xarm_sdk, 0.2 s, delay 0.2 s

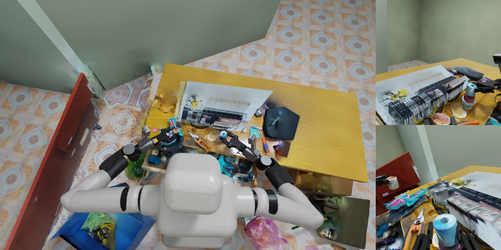R 366 -169 203, 61 79 -6, 75 -60 -27, 36. L 370 118 255, 52 -84 -14, -83 -54 14, 37. Camera -24 19 1289, 39 2 -92, 2 -100 -2
right.set_servo_cartesian([365.7, -169.3, 202.6, -103.0, -74.1, -25.3])
right.set_gripper_position(435)
left.set_servo_cartesian([369.6, 117.8, 255.2, 135.3, -78.7, -12.9])
left.set_gripper_position(452)

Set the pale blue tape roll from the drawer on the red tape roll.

right.set_servo_cartesian([365.3, -169.2, 193.9, -103.8, -74.1, -24.5])
right.set_gripper_position(275)
left.set_servo_cartesian([369.5, 117.7, 255.4, 135.4, -78.7, -12.9])
left.set_gripper_position(234)
